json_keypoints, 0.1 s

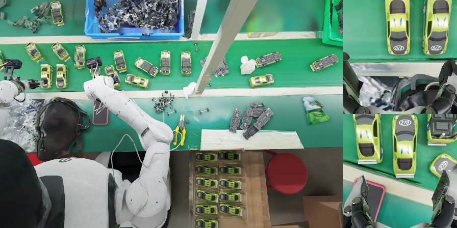R 518 8 95, 46 15 -87, 31 -95 0, 102. L 512 392 104, 50 0 -86, 0 -100 0, 119. Camera 170 -316 1092, 15 0 -99, -2 -100 0
{"right": {"points": [462.4, -9.4, 200.0, 499.3, 66.6, 95.1, 536.7, -49.9, 95.1]}, "left": {"points": [452.0, 391.5, 207.4, 512.4, 322.1, 103.6, 512.5, 461.2, 103.9]}}

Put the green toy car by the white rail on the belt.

{"right": {"points": [451.7, -10.4, 206.8, 485.9, 74.2, 101.9, 528.6, -59.3, 101.9]}, "left": {"points": [451.9, 391.4, 207.3, 512.3, 321.5, 103.5, 512.5, 461.7, 103.9]}}
